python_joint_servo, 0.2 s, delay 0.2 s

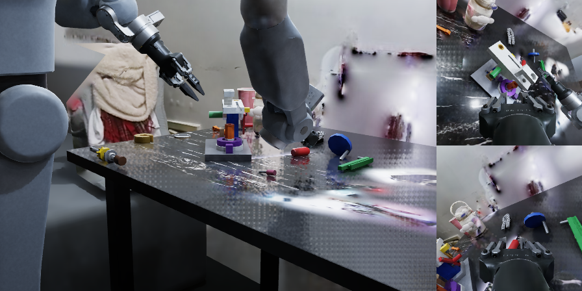R joints 0 44 -92 70 123 26 -20, 651 -218 61, 81 50 -31, 30 -81 -51, 31. L joints 13 -39 49 -119 -128 2 -48, 468 -3 162, 50 -47 -72, -1 -84 54, 31. Camera -278 -1018 304, 61 76 -22, 78 -62 0
right.servo_j([0.005, 0.768, -1.605, 1.227, 2.140, 0.448, -0.354])
right.gripper.move(0.031)
left.servo_j([0.226, -0.687, 0.849, -2.068, -2.234, 0.038, -0.839])
left.gripper.move(0.031)

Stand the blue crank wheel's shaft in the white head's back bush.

right.servo_j([0.039, 0.776, -1.644, 1.268, 1.900, 0.527, -0.012])
right.gripper.move(0.033)
